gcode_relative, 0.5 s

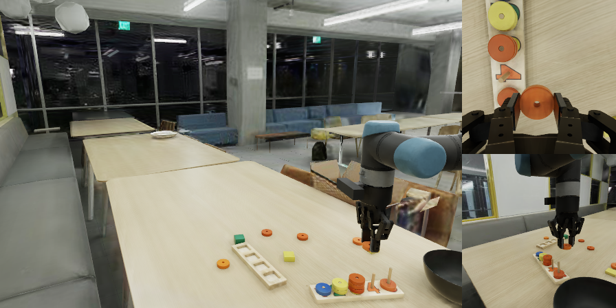R 439 -167 113, -1 0 -100, 77 -64 -1, 34. Camera 188 569 509, 70 -68 -23, -70 -71 -1

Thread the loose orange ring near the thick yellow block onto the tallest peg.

G91 G1 X-17.8 Y3.5 Z-17.5 A0.0 B0.0 C0.0 S0.3
